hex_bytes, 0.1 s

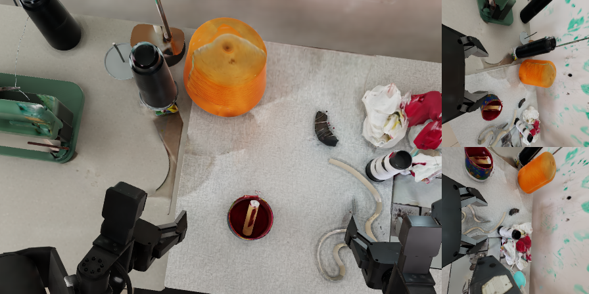R 260 830 35, 1 74 67, 100 2 -4, 70. L -103 813 62, 32 75 58, 92 -9 -39, 81. Camera 970, 0 98 20, 100 0 0

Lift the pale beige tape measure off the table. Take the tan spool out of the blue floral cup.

7FA80481C7F57CD80163980283A81F7FA7F37FA4F1
